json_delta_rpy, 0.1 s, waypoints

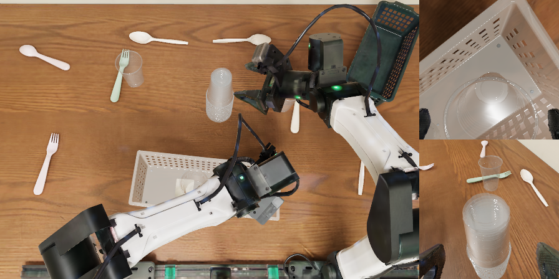R 407 -49 196, 31 85 -44, 94 -35 -2, 72. L 189 -63 102, 25 -20 -95, -68 -73 -3, 91. Camera 25 35 904, 33 -1 -94, 0 -100 1

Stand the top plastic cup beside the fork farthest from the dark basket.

{"right": {"position": {"x": -0.5, "y": -0.2, "z": -0.1}, "rotation": {"roll": 0.0, "pitch": 0.3, "yaw": -0.1}}, "left": {"position": {"x": 25.5, "y": 13.4, "z": 60.0}, "rotation": {"roll": -9.2, "pitch": -4.8, "yaw": -4.1}, "grip": 1.00}}
